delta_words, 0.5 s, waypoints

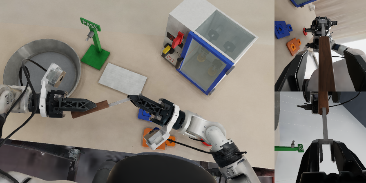R -10 529 181, -89 -28 36, 15 -92 -35, 19. L -105 521 160, 99 13 -1, 12 -94 -30, 51. Camera 681, 0 94 35, 100 0 0

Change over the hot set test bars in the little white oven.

R right 0 tipaway 0 close 19 L right 5 down 2 near 3 tipnear 3 tipright 1 close 15
